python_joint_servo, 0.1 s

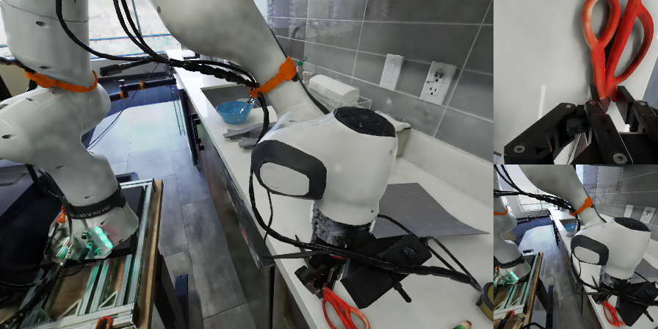R joints -19 22 -14 -126 10 148 -147, 458 -313 18, 0 -1 -100, -96 -27 1, 25. Camera 275 -537 475, 16 82 -55, 97 -22 -4
arm.servo_j([-0.339, 0.380, -0.248, -2.198, 0.173, 2.579, -2.572])
arm.gripper.move(0.025)

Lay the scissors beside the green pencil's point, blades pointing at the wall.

arm.gripper.move(0.000)
